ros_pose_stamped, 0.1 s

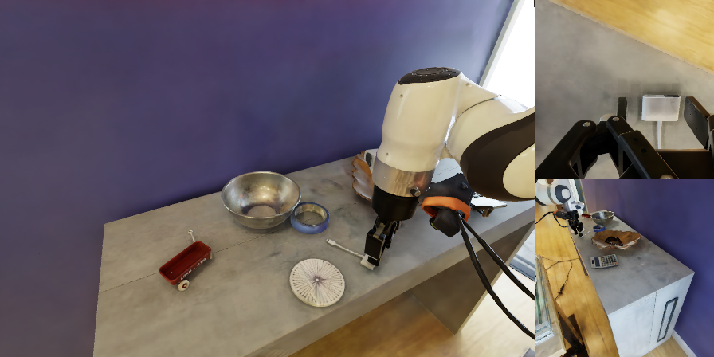R 354 392 33, -1 -3 -100, -31 95 -3, 56. Camera 153 773 446, 73 -43 -54, -51 -86 -1
pose: {position: {x: 0.3543, y: 0.3916, z: 0.0334}, orientation: {x: 0.157, y: -0.988, z: 0.015, w: 0.009}}
gripper: {position: 0.0562}

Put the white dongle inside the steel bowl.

pose: {position: {x: 0.3617, y: 0.4017, z: 0.0140}, orientation: {x: 0.152, y: -0.988, z: 0.002, w: 0.004}}
gripper: {position: 0.0558}
